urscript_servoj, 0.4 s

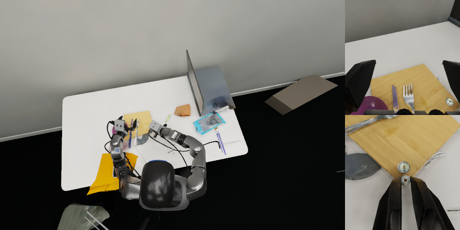R joints -73 -19 70 25 63 32 2, 329 79 43, 34 60 -72, 88 -48 1, 11. L joints -26 31 24 -25 -18 64 -22, 362 215 167, 92 -23 -32, -23 -97 3, 82. Camera 67 -46 1056, 33 1 -94, -1 -100 -1
servoj([-1.2776, -0.3256, 1.2202, 0.4318, 1.0935, 0.5503, 0.0315]) # right
rq_move(222) # right
servoj([-0.4515, 0.5341, 0.4243, -0.4381, -0.3197, 1.1092, -0.3844]) # left
rq_move(0) # left

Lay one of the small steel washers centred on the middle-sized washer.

servoj([-1.3000, -0.2543, 1.2248, 0.5423, 1.0729, 0.5249, 0.0645]) # right
rq_move(234) # right
